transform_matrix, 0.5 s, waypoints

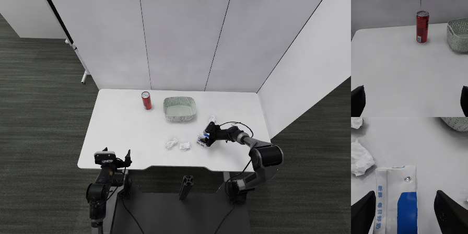R 288 -142 87, 29 54 -79, 88 -48 -1, 61. L 109 301 261, 88 -2 -48, -4 -100 -4, 100. Camera -167 36 1069, 51 0 -86, 4 -100 2
right matrix: 0.385 0.877 0.287 0.288 0.693 -0.480 0.538 -0.142 0.610 -0.008 -0.793 0.087; gripper: 0.061
left matrix: 0.479 -0.044 0.877 0.109 -0.057 -0.998 -0.019 0.301 0.876 -0.041 -0.481 0.261; gripper: 0.100

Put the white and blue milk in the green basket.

right matrix: 0.385 0.880 0.280 0.284 0.696 -0.475 0.539 -0.139 0.607 -0.013 -0.795 0.083; gripper: 0.040
